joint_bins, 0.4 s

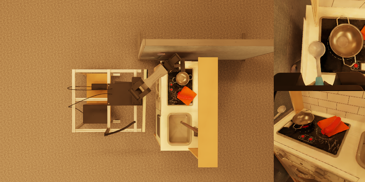R joints 40 82 53 -41 15 35, 223 161 72, 41 0 -91, 5 -100 2, 17. Camera -57 16 2009, 3 -1 -100, 100 0 3

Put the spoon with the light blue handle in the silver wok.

128 128 128 127 129 129 43
